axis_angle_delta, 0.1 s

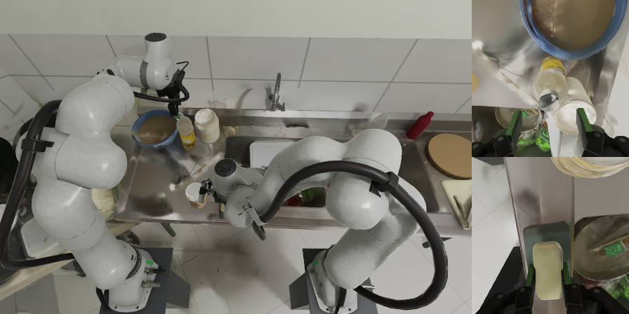R 227 9 68, 0 0 -100, 100 -8 0, 35. L 579 230 274, -1 0 -100, 100 6 -1, 71. Camera -183 -40 1129, 53 2 -85, 1 -100 -2

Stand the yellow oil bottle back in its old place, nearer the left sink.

right position: 0.0 -0.1 -1.7; rotation: -0.02 0.74 -0.68 0.3; gripper: 0.0
left position: 0.1 0.1 -2.2; rotation: 0.16 -0.99 -0.03 0.4; gripper: 6.6
